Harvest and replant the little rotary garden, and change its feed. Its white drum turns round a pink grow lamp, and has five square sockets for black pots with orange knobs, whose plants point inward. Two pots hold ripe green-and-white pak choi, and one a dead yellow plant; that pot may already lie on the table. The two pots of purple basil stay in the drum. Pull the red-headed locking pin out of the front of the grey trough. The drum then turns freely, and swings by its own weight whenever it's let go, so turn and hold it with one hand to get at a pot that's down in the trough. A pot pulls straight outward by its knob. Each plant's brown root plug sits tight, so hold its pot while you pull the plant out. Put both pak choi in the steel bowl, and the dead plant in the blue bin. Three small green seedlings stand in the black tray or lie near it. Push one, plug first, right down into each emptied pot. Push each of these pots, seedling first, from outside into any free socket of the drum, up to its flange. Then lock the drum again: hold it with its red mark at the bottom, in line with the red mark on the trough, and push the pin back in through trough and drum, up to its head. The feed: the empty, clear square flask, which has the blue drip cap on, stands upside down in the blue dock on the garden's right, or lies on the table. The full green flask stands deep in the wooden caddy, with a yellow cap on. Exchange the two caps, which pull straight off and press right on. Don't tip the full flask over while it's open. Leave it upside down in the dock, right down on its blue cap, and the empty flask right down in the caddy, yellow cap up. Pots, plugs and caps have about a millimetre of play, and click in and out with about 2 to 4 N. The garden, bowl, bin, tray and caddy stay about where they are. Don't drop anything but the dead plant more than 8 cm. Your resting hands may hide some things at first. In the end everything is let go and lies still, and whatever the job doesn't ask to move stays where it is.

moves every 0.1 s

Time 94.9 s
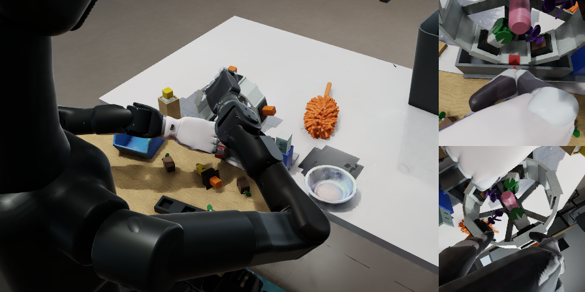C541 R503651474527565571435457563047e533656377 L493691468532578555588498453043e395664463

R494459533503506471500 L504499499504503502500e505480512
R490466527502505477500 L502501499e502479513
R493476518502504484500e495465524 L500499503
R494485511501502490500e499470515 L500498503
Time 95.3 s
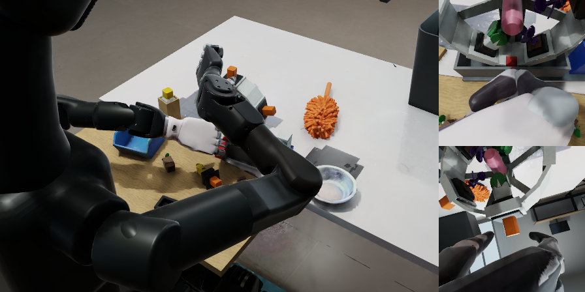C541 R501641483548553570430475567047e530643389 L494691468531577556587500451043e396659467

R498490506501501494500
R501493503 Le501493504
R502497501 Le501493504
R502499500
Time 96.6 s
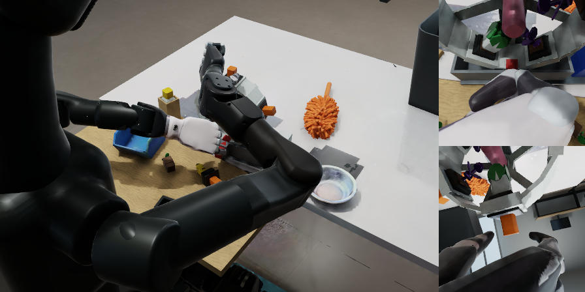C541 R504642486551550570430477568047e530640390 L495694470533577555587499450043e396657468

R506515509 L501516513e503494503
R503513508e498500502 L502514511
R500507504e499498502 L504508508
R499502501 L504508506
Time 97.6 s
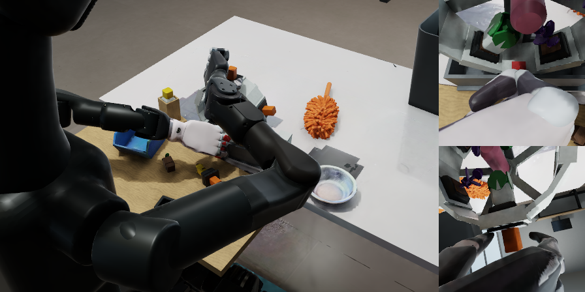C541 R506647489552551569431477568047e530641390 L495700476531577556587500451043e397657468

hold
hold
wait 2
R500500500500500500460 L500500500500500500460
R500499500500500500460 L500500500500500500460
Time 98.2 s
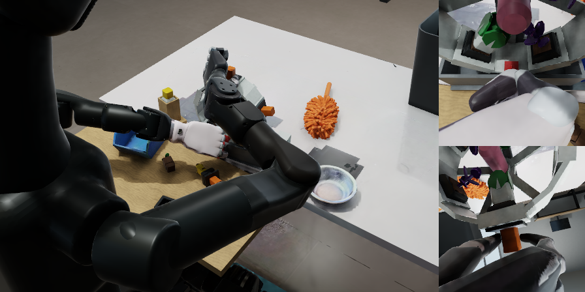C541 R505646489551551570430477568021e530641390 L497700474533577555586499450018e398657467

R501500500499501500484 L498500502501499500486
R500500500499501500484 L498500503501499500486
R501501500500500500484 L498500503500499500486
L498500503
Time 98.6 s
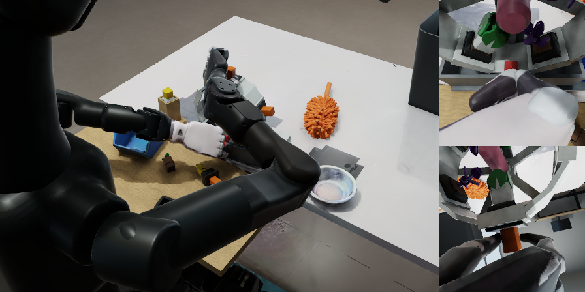C541 R505646489551551569431477568021e530641391 L497700474533577555586499450019e398657467

L498500503
L498500503
L499500502
L497501499
L496501497
L495501493
L494501489
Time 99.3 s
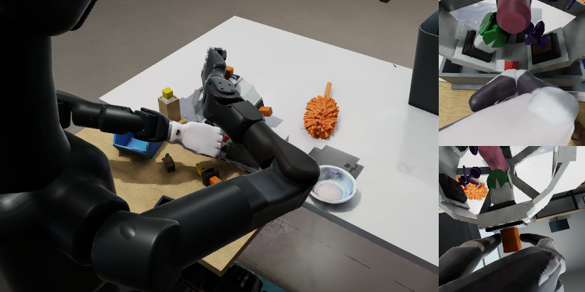C541 R504646489550551570429476567021e530641391 L495700473532576556587499451019e397657467

R502499500 L494501489
R503499500 L495501488e497498502
R505500500 L498502489e500497502
R506500500 L500501492
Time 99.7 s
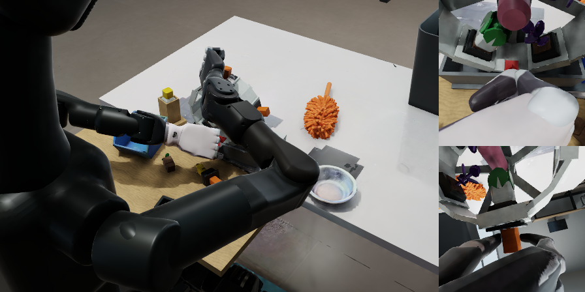C541 R503646489549551571429476566020e530641391 L493699472532576557588499452019e395657468

R506501500 L501501493
R505500500 L501501493
R505500500 L501501493
R505500499 L501501493
R505500499 L501501493
R505500500 L501501493
R504500500 L501501493
R504500500 L501501493
R504500499 L501501493
R504500499 L501501493
R504500500 L501501493
R504500500 L501501493
R504500499 L501501493
R504500499 L501501493
R504500499 L501501493499502501527
R504500499 L501501493499502501527
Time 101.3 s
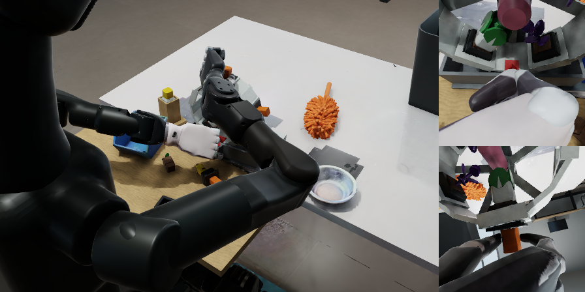C541 R503646489549551571429476566020e530641391 L493700472531576557588500452028e395657468

R504500500 L502501493500502500516
L503499494500502499505
L503499496
L502499498
L501499498
L499496496
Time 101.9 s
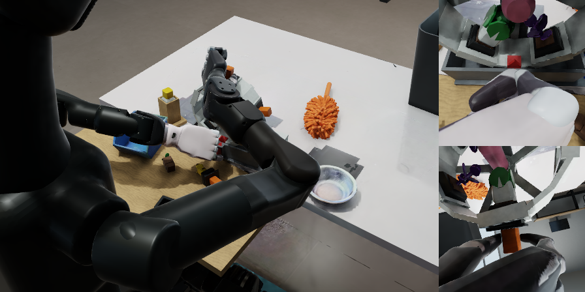C541 R504646489550551570430477567020e530641391 L493700471532576556587500451036e395657468

L497492494
L495485490
L492481487
L494482490
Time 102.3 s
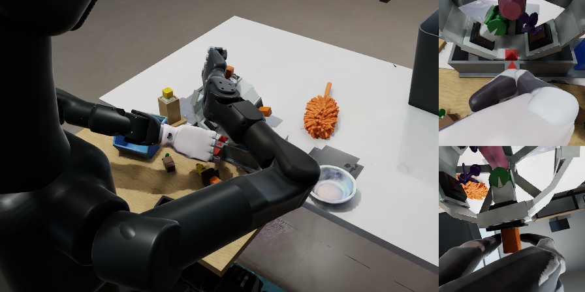C541 R504646489550551570430477567020e530641391 L491695465532577556587500450037e394656469

L497486494
L499492499
L500496501
L500498502
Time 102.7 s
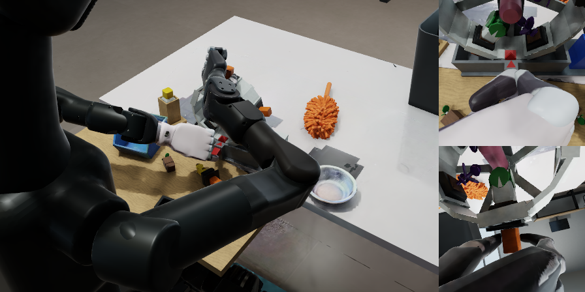C541 R504646489550551570430477567020e530641391 L490693464532576556587500450037e393655469

L500498502
hold
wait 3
R500500499501500501490
R502500498501500503490
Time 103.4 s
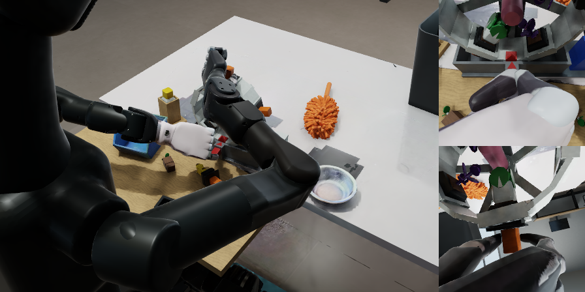C541 R504646489550551570430476567020e530641390 L490693465532576556587500450037e393655469

R504501497502500505490
R505501496503501506490
R507501495504501506490
R508502495504501506490
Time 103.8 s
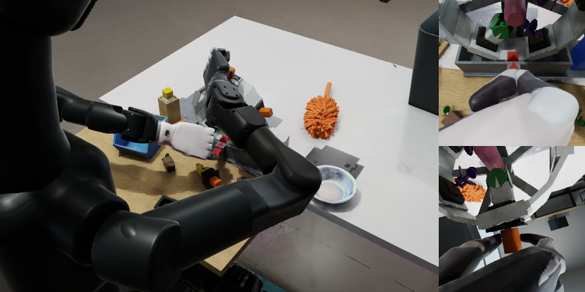C541 R505646488547551573431470566020e531644389 L490693465532576556587500450037e393655469

R508502495503501506490
R507502495502501506490
R505501496502501504490
R504501498501501503490
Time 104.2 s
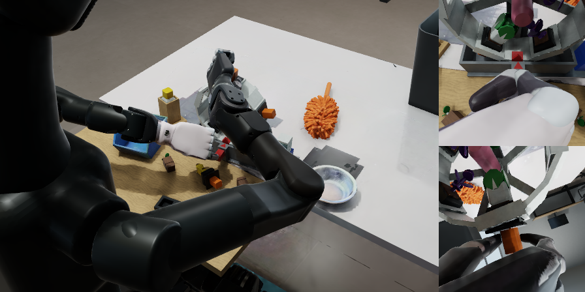C541 R507646487545550574432465565020e531645387 L490693465532576556587500450037e393655469

R502502498
R502501499
R502501499
R502501499
R502501499
R502501499
R502501499
R502501499
R502501499
R502501499
R502501499
R500501500499500500490
R499500501498500499490
R497500502497500497490
R496499503496500495490
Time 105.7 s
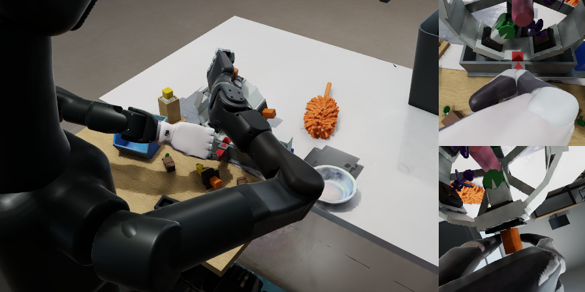C541 R507646488546551573432467566020e531645387 L490693465532576556587500450037e393655469

R494499504496500494490
R492498504497500495490
R490498504497499495490
R489497504497498496490
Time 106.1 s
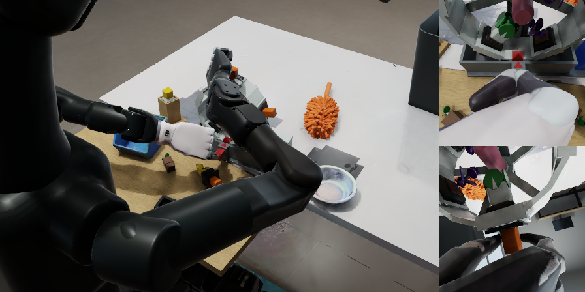C541 R507647488551551569432474569020e531642389 L490693465532576556587500450037e393655469

R489498503498498497490
R489499502
R489499501
R489499501500497500490
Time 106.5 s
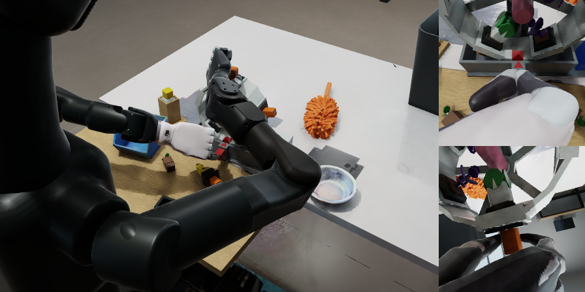C541 R507647489552551568432476570020e530641390 L490693465532576556587500450037e393655469

R489499501500497500490
R491499501
R493499500
R494499500
R496499500
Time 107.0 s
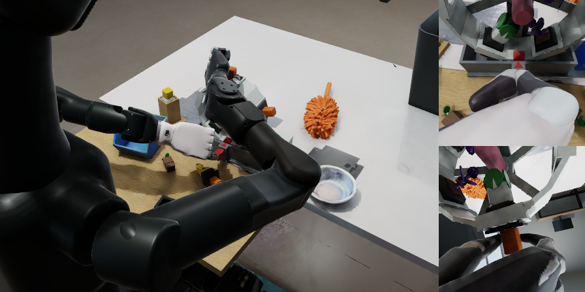C541 R506646489552551569431477569019e530641390 L490693465532576556587500450037e393655469

R497499501
R498500501
R498499500
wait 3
R499500500500500500519 L504504503
R499500500500500500519 L509508507
R499500498500500500511 L513511511
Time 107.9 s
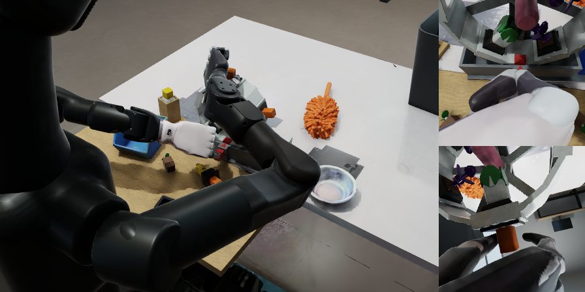C541 R506646489551551569431477569028e530641390 L492694468532576556587499452037e394655469

R501501495 L517512511
R502501495 L513513509
R503502497 L508513506
R503502498 L505512504
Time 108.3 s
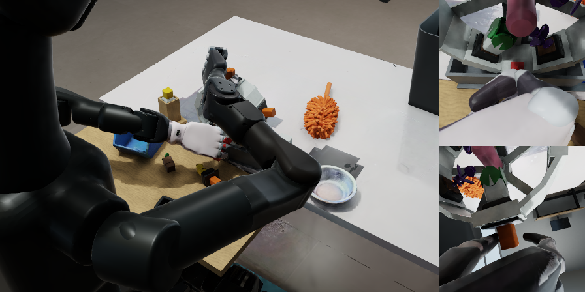C541 R505645488551550570430476568029e530641390 L496698472532576556588499452037e398656468

R503502499 L503511504
R503502499 L502507501
R504502498 L501504499
R503502499 L501503497
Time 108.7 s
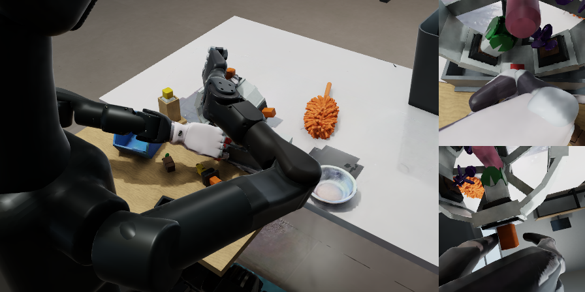C541 R505646488551551570431476568029e530641390 L497700473532576557588499452037e399656468

R502501499 L500502497
L500502497
L500502498
L500502498
hold
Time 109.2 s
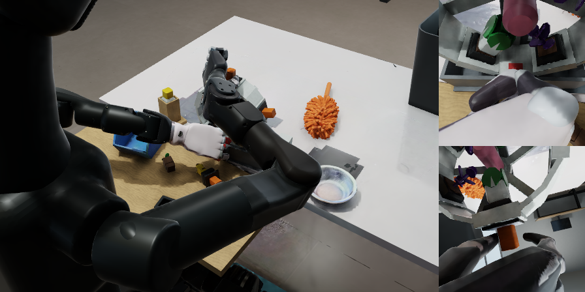C541 R505646488551551569431476568029e530641390 L497700473532576556587499451037e399656468

hold
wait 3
R499500498499500499469 L500500498500501500461
R498499496499501499469 L500500496500501500461
R497499498500500499485 L500500498500500501485
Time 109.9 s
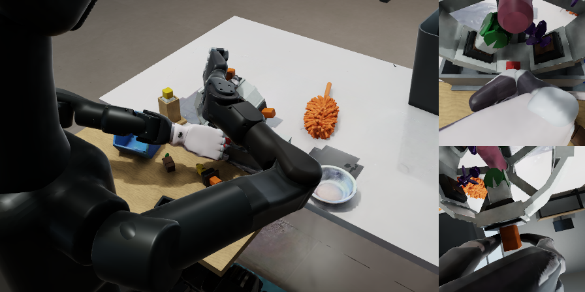C541 R505646487552551568432477569020e531641390 L497700472533576556587499450019e399657468

R497499499500499499485 L499500500500500501485
R498499500500499499485 L499500500500500500485
R498499500
R498499500
R498500500
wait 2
R499502500
R500504500
R500503500 L500501498
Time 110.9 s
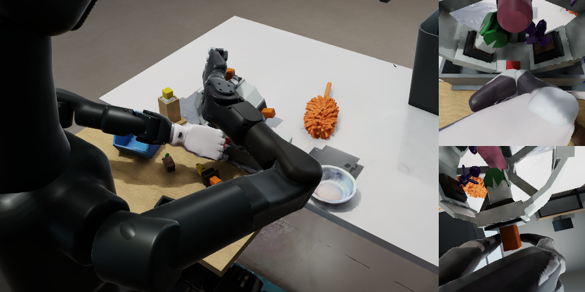C541 R505646487552550569431478569020e531641390 L497700472533576556587499450019e399657468

R501503500 L499503495
R501503500 L497503494
R501503500 L496503493
R501503500 L497502495
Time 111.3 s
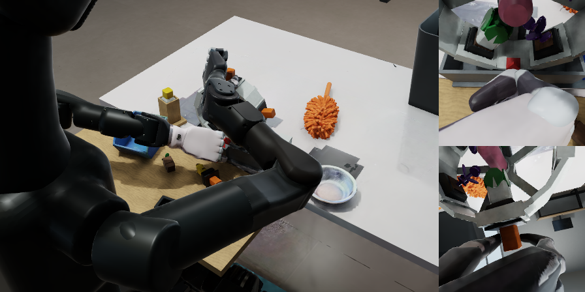C541 R505646487553550569431478569020e531641390 L496700470533576556587499450019e398657467

R501503500 L499502497
R501503500 L500502498
R501503500 L500502498
R501503500 L500502498
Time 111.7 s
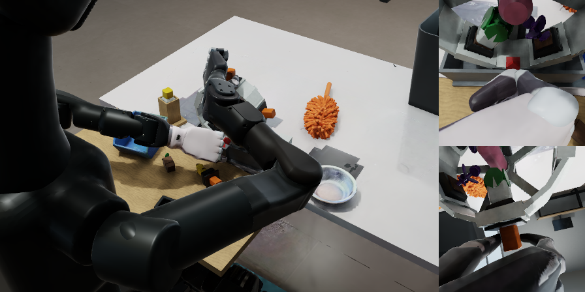C541 R506646487553550569431478569020e531641390 L496700470533576556587499450019e398657467

R500503499 L500502498
R500502499 L500502498
R500502499 L500502499
R500502500 L499502499
R499502500 L499502499
L499502499
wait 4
L498500497
L497500495
L496499493
L495499494
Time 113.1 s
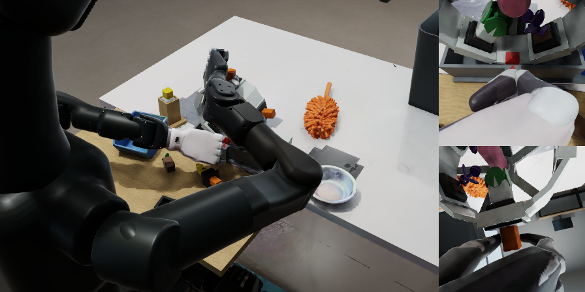C541 R506646487553550569431477569020e531641390 L495701468533576556587500450019e397658467

L497498497
L499497501
L500496503
L500496503
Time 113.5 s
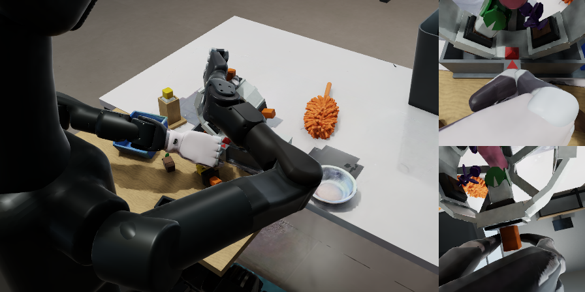C541 R506646487553550569431477569020e531641390 L494701467533576556586500450019e397658467

L501496503
L501496504
L501497503
L501497503
L501497502
L501498501
hold
L500499501500500500540
L500499501500500500540
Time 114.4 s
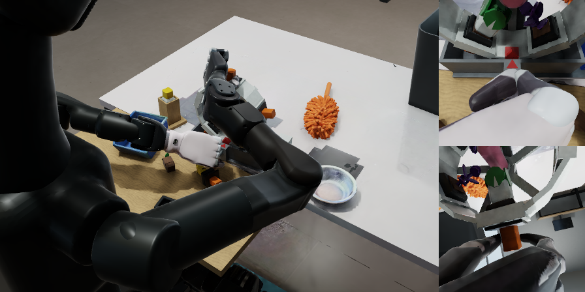C541 R506646487553550569431478569019e531641390 L494701466533577555586500450037e397658467

L501499500500500500530
L501500500500500500512
L500500500500500500506
hold
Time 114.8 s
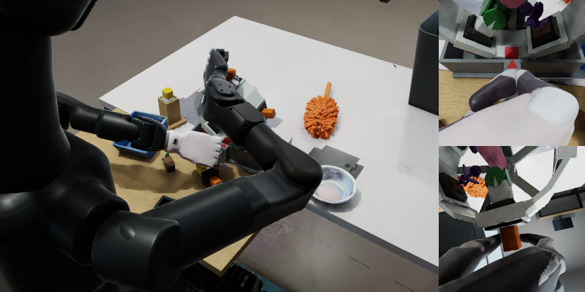C541 R506646487553550569431478569019e531641390 L494701467533577555586500450056e397658467

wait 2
L498494497
L496489493
L493482488
L491477485
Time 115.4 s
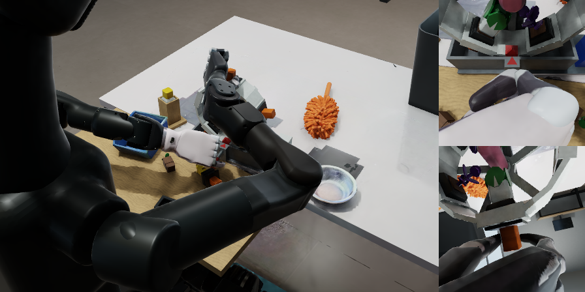C541 R506646487553550569431478569019e531641390 L492697463532577555587500450056e396658467

L497479488497495498500
L505482494495489496500
L509487496488480494500
L512490491480476493500
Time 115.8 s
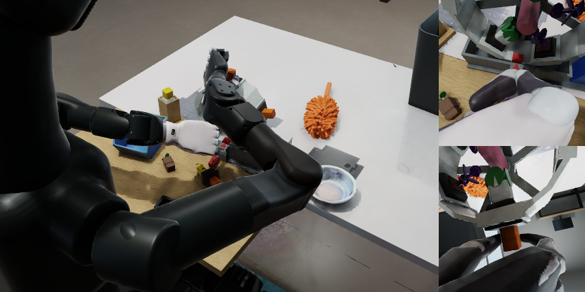C541 R506646487553550569431478569019e531641390 L493689463524581553595491471056e398660466

L507496489473476493500
L502498490469478493500e508538471
L496503491467479492500e501544465
L492510488465479491500
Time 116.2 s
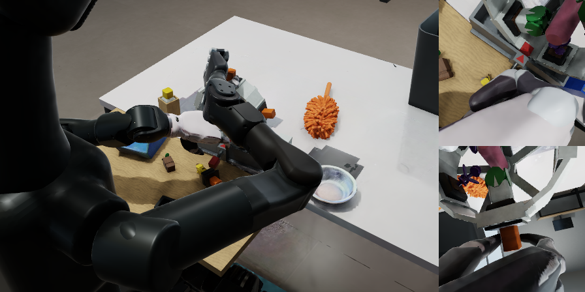C541 R506646487553550569431478569019e531641390 L494688460522595522596475510056e402672456

L489515487466479493500
L490514488468479494500
L493511490474483495500e505532459
L495510490478486496500e509529458
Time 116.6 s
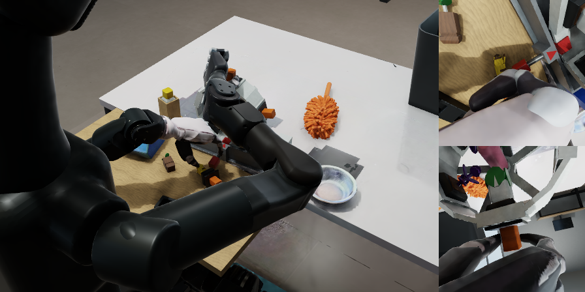C541 R506646487553550569431478569019e531641390 L490691457528595490587479544056e403683444

L496508492484490497500
L497505494489494498500
L498503497494497499500e505508484
Le504505489
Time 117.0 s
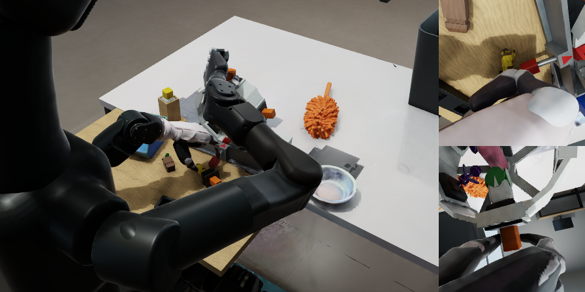C541 R506646487553550569431478569019e531641390 L490693455532593480583483553056e405688436

L500502497
hold
hold
hold
hold
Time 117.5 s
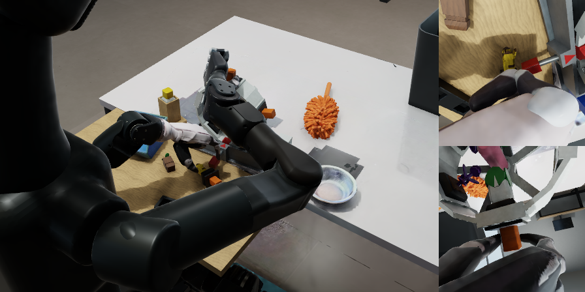C541 R506646487553550569431478569019e531641389 L490693455532592479583483553056e405689435

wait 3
R503501498502500504490
R506502496504500507490
R513503492508500513490
R516504489510500517490
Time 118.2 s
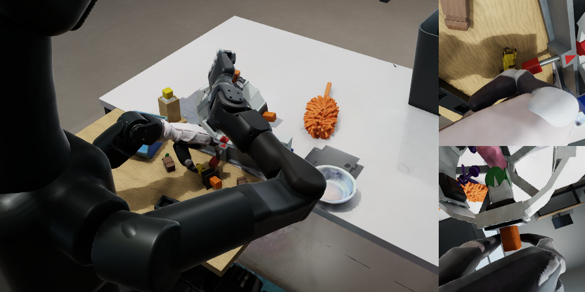C541 R509646485547551572435465567019e532646385 L490693455532592479583483553056e405689435

R518507487510501519490
R518508488510500519490
R518510488511500519490
R517511488511501519490
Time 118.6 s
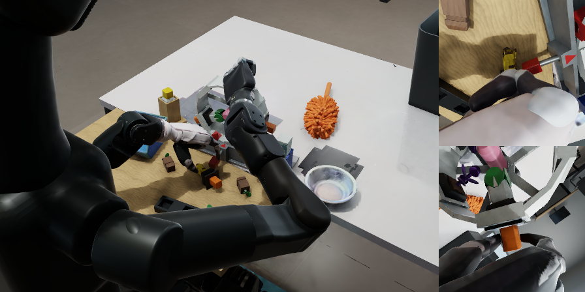C541 R516649481533550580447440560019e533656377 L490693455532592479583483553056e405689435

R516512489511501519490
R515513490510500519490e482539481
R514514490510500519490e476541484
R514516490511501519490
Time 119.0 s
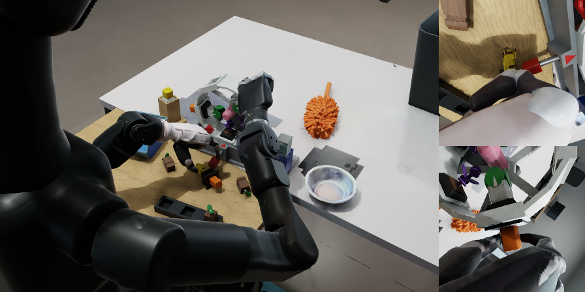C541 R522653478520545587464421550019e527669370 L490693455532592479583483553056e405689435

R512517491511501519490
R511517493511501519490
R510518494511501518490e471527495
R509518494510501518490e468525498
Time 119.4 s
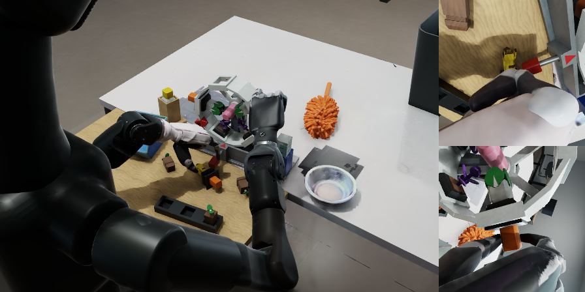C541 R526660475510535593487408537019e519679367 L490693455532592479583483553056e405689435

R508519495510502518490
R506519496510501517490
R504514498508501513490
R502509499505501508490
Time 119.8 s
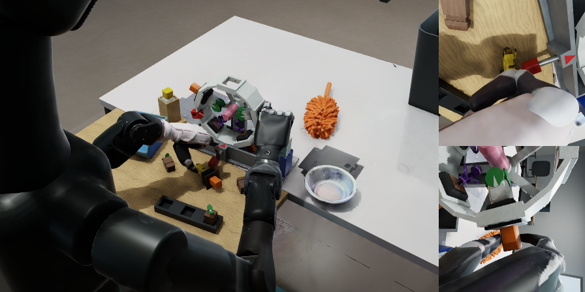C541 R529666473504526596507404526019e511684366 L490693455532592479583483553056e405689435

R500502500502500503490
hold
R500497501
R499497501
R500497501
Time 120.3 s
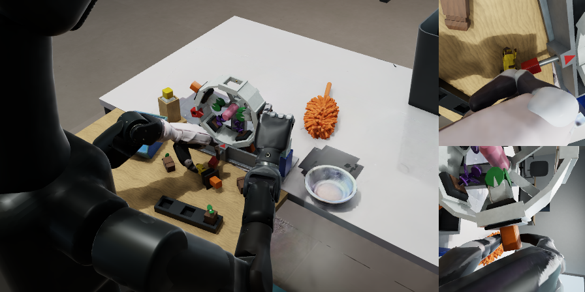C541 R529668473503525597511404524019e509685366 L490693455532592479583483553056e405689435

R500497501
R500497501
R500498501
R500498501
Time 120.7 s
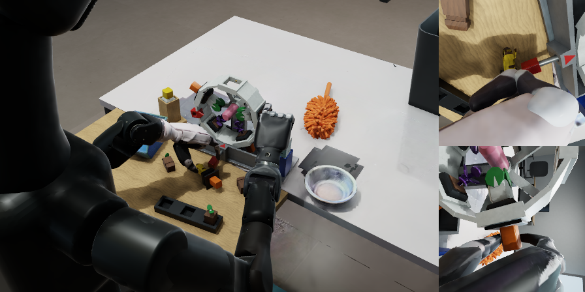C541 R529667473503525597510403524019e509685367 L490693455532592479583483553056e405689435

hold
hold
R500500500501500500530 L501502500503500502500
R500500500501500500530 L501504500506500503500
R501498494500501500518 L502507497509501505500e509505485
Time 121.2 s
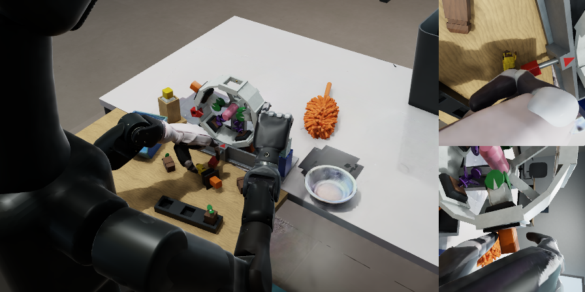C541 R528667473503524597509403524038e509685367 L489694455530594484583483553056e405689435

R502496487500501501505 L502509497512501507500e511507479
R507493478 L503512492511501507500
R514495471500503501500 L503512493511501507500
R517498474500504501500e501507478 L502512495508502505500
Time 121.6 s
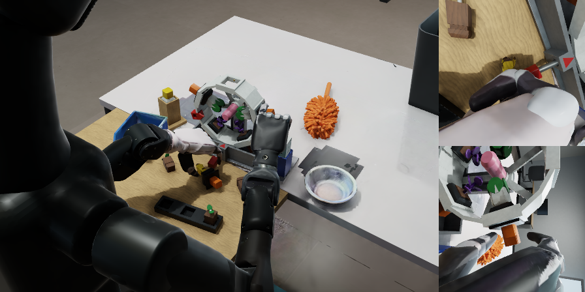C541 R527664467501523597509403523040e510687361 L490698455520598502585482549056e409691428

R518499479500504501500 L502512496505502503500e506508476
R514501488500503501500 L502513500503500502500e507509471
R512500493 L503515495
R511499495 L502513498
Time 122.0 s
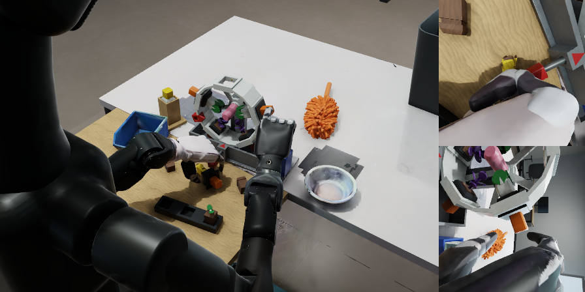C541 R528664464502524597510403524040e509688358 L491702454517598506586482547056e411693421

R511499496 L501510501
R511499496 L500506501e502502491
R511499496 L500502501e502502492
R508499497
